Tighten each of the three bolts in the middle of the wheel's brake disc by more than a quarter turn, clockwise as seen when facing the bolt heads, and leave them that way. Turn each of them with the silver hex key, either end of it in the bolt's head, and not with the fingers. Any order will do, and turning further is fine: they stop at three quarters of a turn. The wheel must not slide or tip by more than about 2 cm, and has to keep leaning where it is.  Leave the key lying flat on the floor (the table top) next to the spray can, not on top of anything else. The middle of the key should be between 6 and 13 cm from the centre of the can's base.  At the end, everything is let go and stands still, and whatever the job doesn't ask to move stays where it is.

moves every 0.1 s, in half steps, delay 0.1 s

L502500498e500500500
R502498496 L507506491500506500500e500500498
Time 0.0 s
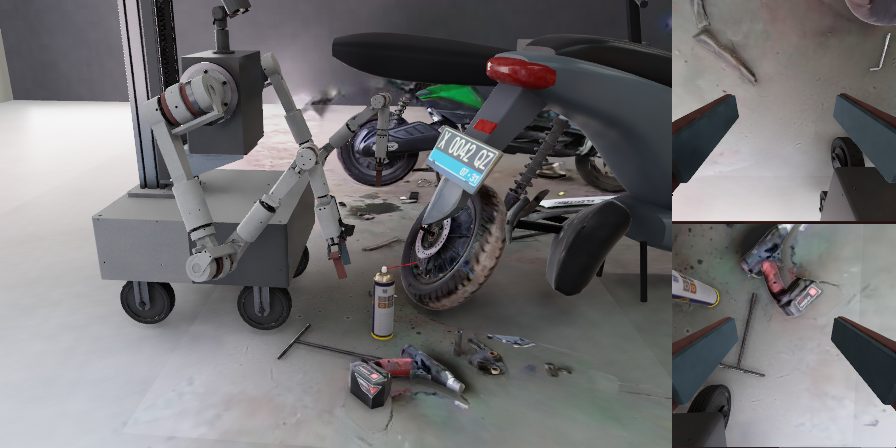C521 R508667592528596495487499401077e430654584 L542667794495600501490500400079e483644806

R502498496 L513510485500516498500e502500496
L518512476498524498500e502500496
L521516468498530498500e504498496
L524520461500536496500e506498495
L525524453500542496500e506498495
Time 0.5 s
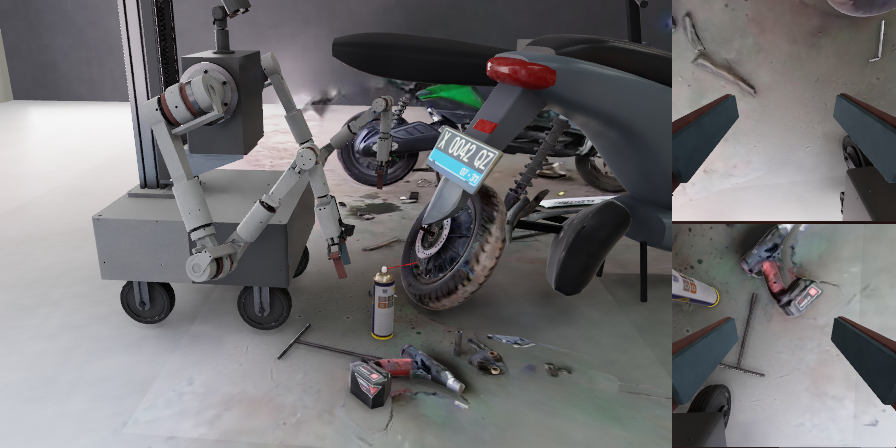C521 R508667592528596495487499401077e430654584 L545669788497600501470500405079e484643806

L527528445500548496500e508496495
L528530441500554496500e509494493
L526534437500558498500e511494493
L523536431502560496500e511494493
L521538430502562496500e509494493
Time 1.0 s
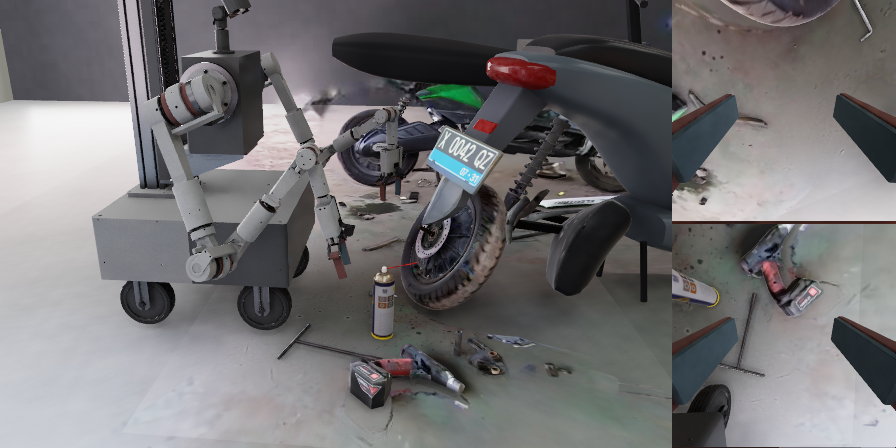C521 R508667592527596495487499401077e430654584 L553677773501600502427502432079e486642805

L517544426502566496500e511494491
L512546424502568496500e509494491
L508550423504570496500e511494491
L505552425504570496500e511494491
L501556426504570498500e511494489
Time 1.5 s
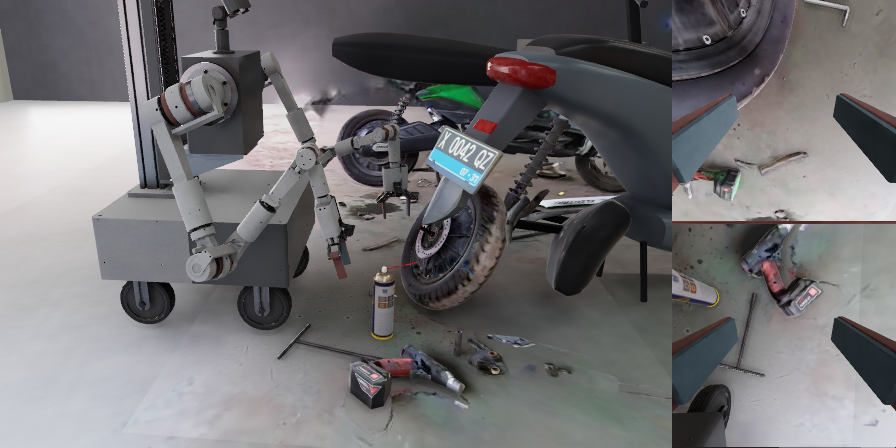C521 R508667592527596495487499401077e430654584 L556689752507600501401507491079e489640803

L495558428504570498500e511492489
L491556433504568496500e509494491
L488558437506568495500e509494491
L486556443506566495500e509494489
L485558447506566495500e509494489
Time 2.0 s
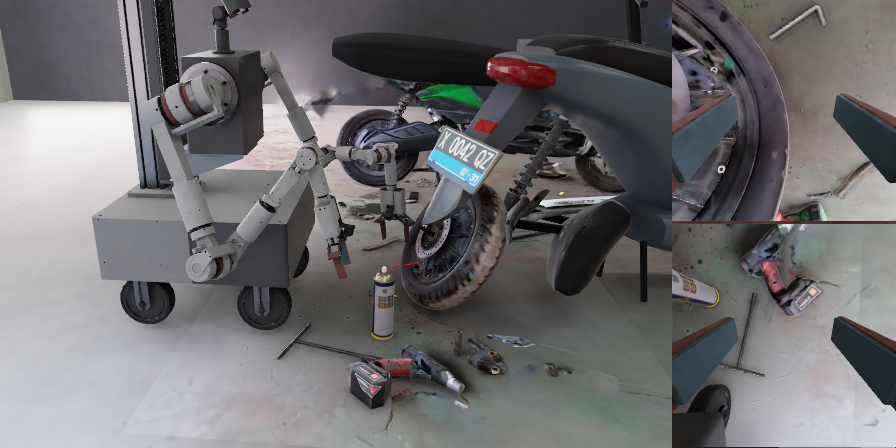C521 R508667592527596495487499401077e430654584 L554704734510599499417509556079e491638801

L481556454506562497500e507494489
L482552460506558497500e507494489
L482548464506554495500e507496491
L481548470506550495500e505496493
L483546474504546498500e505496491
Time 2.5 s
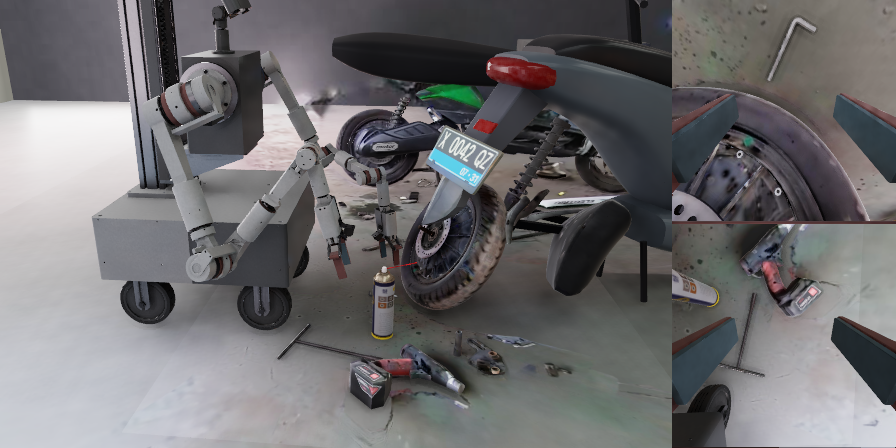C521 R508667592527596495487499401077e430654584 L548719722512599498461507592079e494637799

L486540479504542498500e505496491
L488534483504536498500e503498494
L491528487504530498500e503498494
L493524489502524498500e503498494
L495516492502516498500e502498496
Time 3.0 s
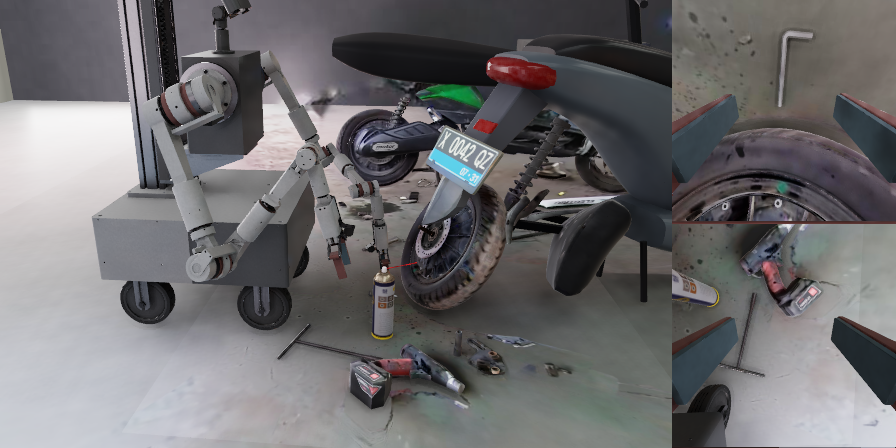C521 R508667592527596495487499401077e430654584 L544729717513599496498504600079e495636798

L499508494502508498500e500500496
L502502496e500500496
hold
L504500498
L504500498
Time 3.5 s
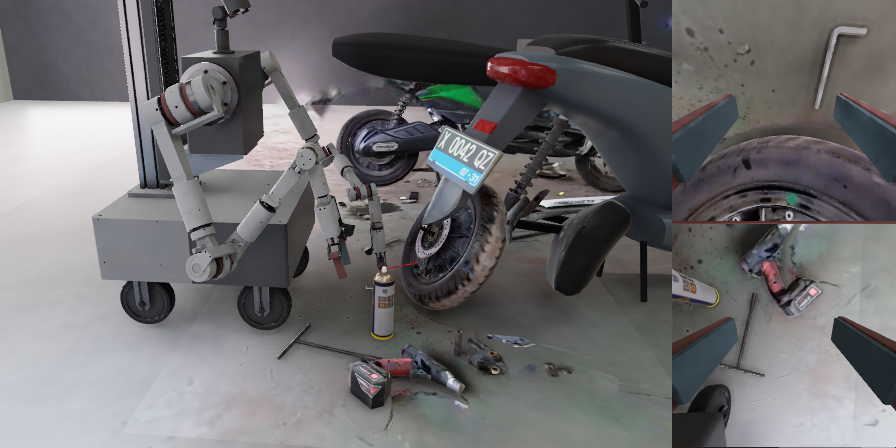C521 R508667592527596495487499401077e430654584 L543730717513599497501503600079e495636797

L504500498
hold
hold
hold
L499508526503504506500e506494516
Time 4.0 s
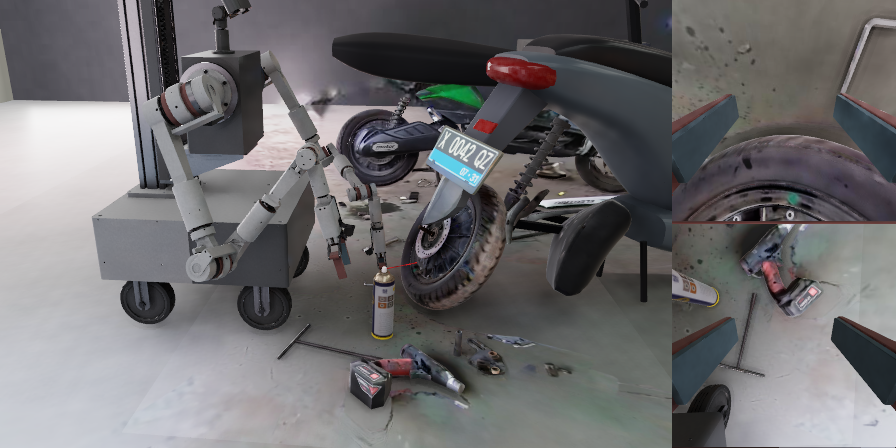C521 R508667592527596495487499401077e430654584 L543730717514599497501503600079e495635799

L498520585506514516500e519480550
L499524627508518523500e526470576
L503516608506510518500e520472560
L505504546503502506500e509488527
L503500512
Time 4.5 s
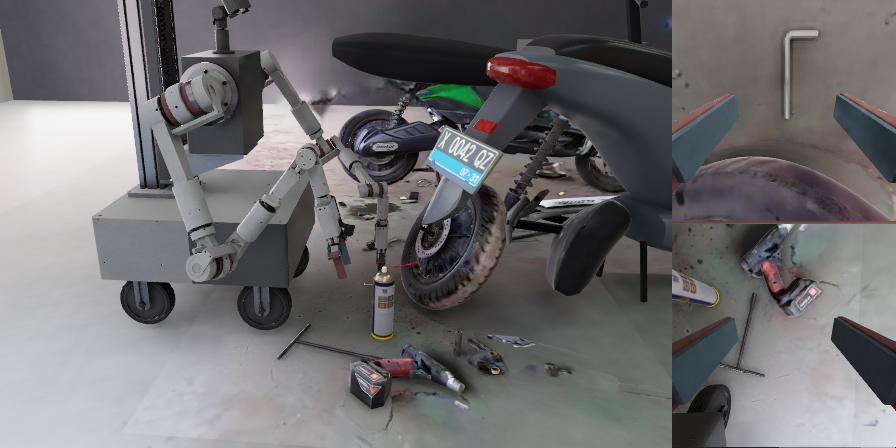C521 R508667592527596495487499401077e430654584 L542734737500600501512499599079e499631809

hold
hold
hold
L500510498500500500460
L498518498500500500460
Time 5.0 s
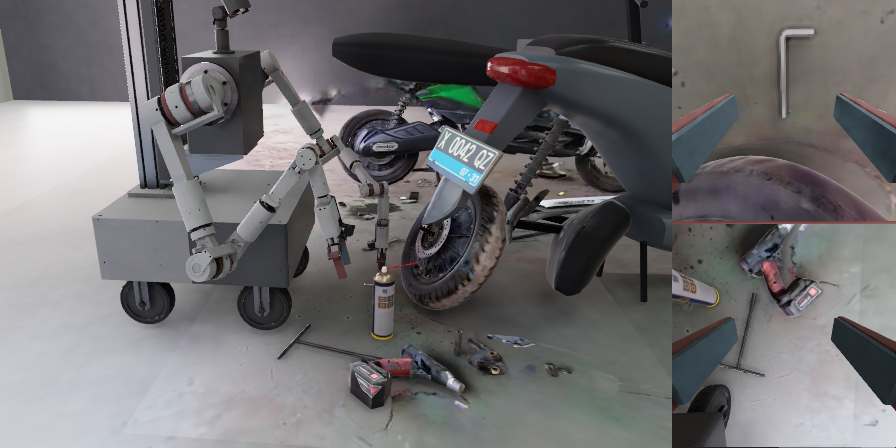C521 R508667592527596495487499401077e430654584 L542734737500600501512499599075e498631809

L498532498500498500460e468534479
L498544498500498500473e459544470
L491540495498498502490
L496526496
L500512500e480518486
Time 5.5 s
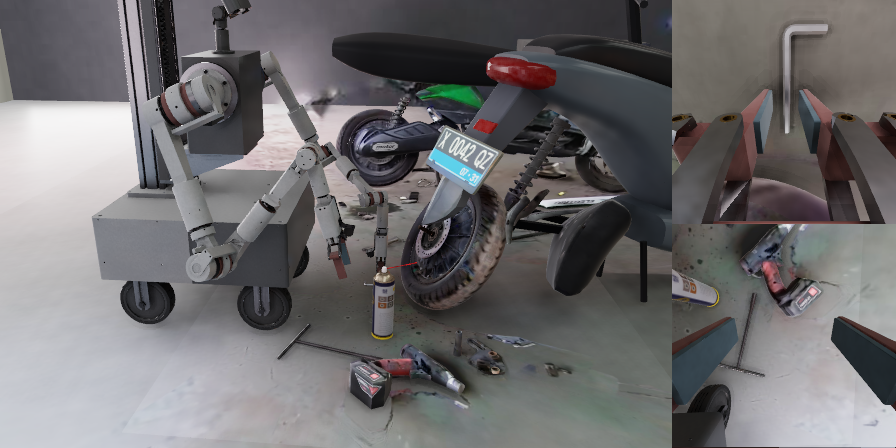C521 R508667592527596495487499401077e430654584 L542743737500600500512500599024e493637805

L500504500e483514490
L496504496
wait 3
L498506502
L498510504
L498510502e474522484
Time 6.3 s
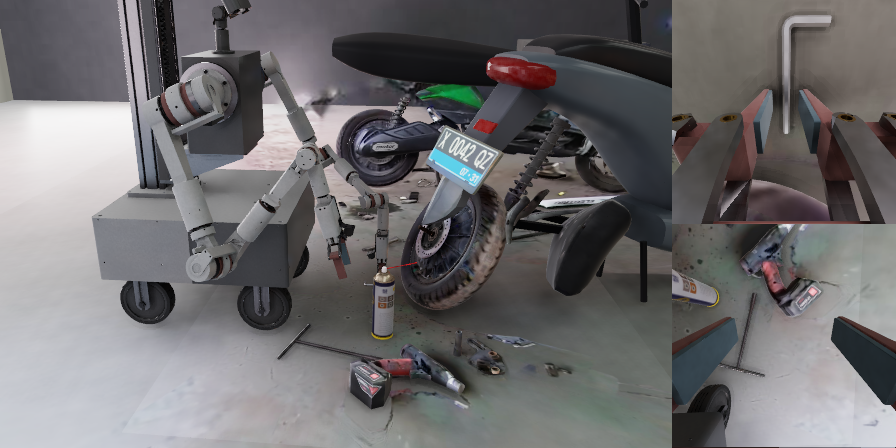C521 R508667592527596495487499401077e430654584 L542744737500600500511500599024e491639803

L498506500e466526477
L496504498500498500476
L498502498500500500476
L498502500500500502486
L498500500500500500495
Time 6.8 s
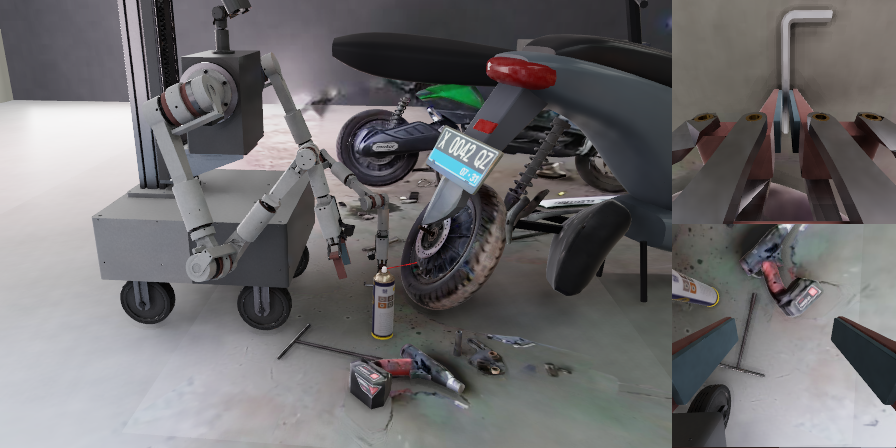C521 R508667592527596495487499401077e430654584 L543744736500600500511500599006e487642800

L500500500500500500495
L498502500500500500495
L500490500
L500480500
L502464502
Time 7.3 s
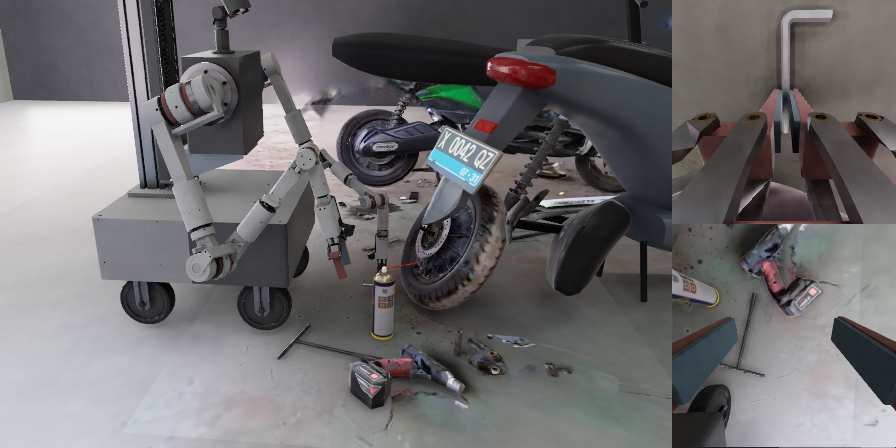C521 R508667592527596495487499401077e430654584 L542743736500600500511500599006e486642801

L500450500e484510500
L502440500e484512498
L500438500
L500464500
L504490500
